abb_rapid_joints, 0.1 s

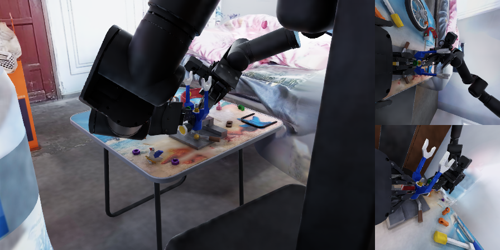R joints -31 -19 54 -53 -28 26 79, 351 -27 80, -40 84 -36, 70 3 -72, 16. L joints -8 35 -45 -72 22 -23 -55, 341 54 97, 5 -96 -27, -100 -5 0, 16. Camera -349 657 461, 69 -61 -40, -66 -75 0
T_ROB_R: MoveAbsJ [-30.7,-19.5,54.2,-53.1,-28.4,26.2,78.8], vmax, fine, tool0;
T_ROB_R: g_MoveTo 16.1;
T_ROB_L: MoveAbsJ [-8.0,35.2,-44.9,-71.5,21.7,-23.1,-54.6], vmax, fine, tool0;
T_ROB_L: g_MoveTo 15.8;

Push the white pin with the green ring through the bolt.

T_ROB_R: g_MoveTo 0.0;
T_ROB_L: MoveAbsJ [-8.3,34.9,-45.1,-70.8,21.4,-23.4,-54.8], vmax, fine, tool0;
T_ROB_L: g_MoveTo 0.0;
